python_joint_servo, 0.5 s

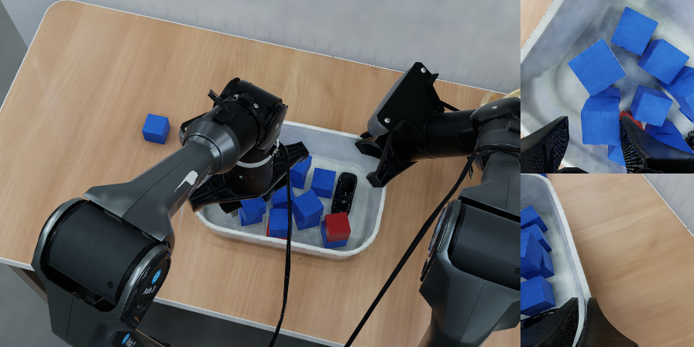R joints -10 111 -68 52 60 -105, 379 -51 68, 15 66 -73, 94 -33 -11, 10. L joints -18 90 -55 1 63 -60, 249 88 74, -3 2 -100, 69 -72 -3, 46. Camera -115 -28 959, 41 11 -90, 26 -97 0
right.servo_j([-0.180, 1.942, -1.191, 0.899, 1.042, -1.833])
right.gripper.move(0.010)
left.servo_j([-0.315, 1.565, -0.958, 0.018, 1.100, -1.055])
left.gripper.move(0.046)

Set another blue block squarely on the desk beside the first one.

right.gripper.move(0.005)
left.servo_j([-0.316, 1.583, -0.952, 0.014, 1.069, -1.045])
left.gripper.move(0.000)
